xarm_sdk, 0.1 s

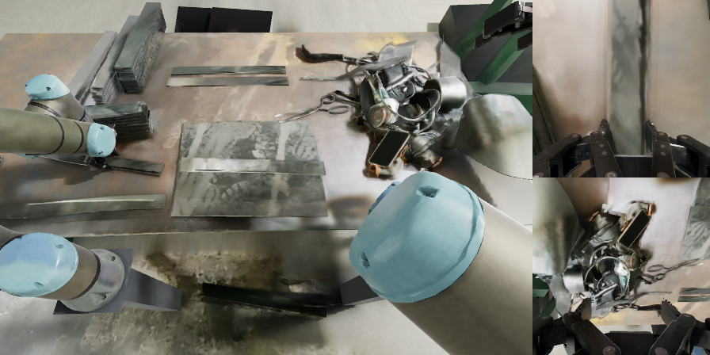R 375 -501 434, 48 1 -88, 2 100 3, 88. L 383 505 14, -1 0 -100, -98 19 1, 49. Camera -117 -1 747, 50 -3 -87, -3 -100 1
right.set_servo_cartesian([375.1, -501.0, 433.9, 178.3, 28.9, 178.0])
right.set_gripper_position(850)
left.set_servo_cartesian([383.2, 504.5, 14.3, 179.6, 0.0, -101.1])
left.set_gripper_position(479)

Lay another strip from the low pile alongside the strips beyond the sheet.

left.set_servo_cartesian([375.3, 502.4, 47.5, 180.0, 0.0, -100.7])
left.set_gripper_position(87)
